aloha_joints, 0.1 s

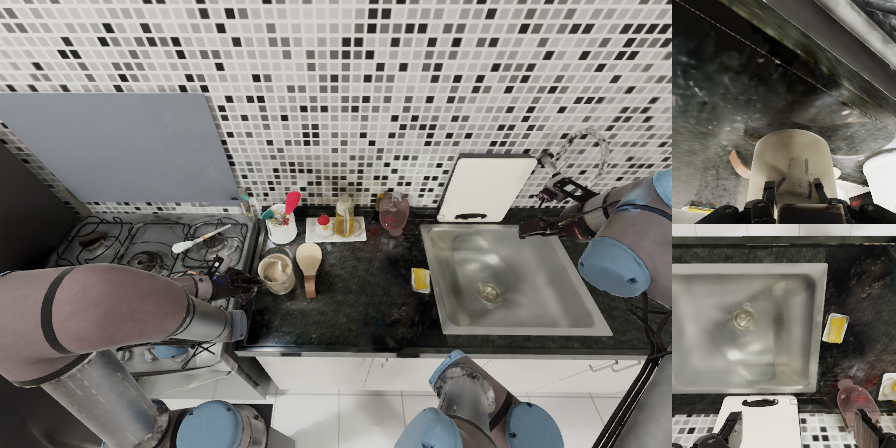R joints 45 -126 111 -95 -71 -41, 373 -397 451, 45 0 -89, 0 100 1, 87. L joints 97 -73 148 -194 -131 51, 415 340 122, 46 -61 -64, 81 59 1, 32. Camera -49 71 1006, 63 1 -78, 1 -100 0
[1.700, -1.279, 2.581, -3.394, -2.293, 0.888, 0.37, 0.782, -2.197, 1.946, -1.652, -1.247, -0.721, 1.00]

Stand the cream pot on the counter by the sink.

[1.700, -1.261, 2.583, -3.410, -2.293, 0.889, 0.00, 0.782, -2.197, 1.946, -1.652, -1.247, -0.721, 1.00]
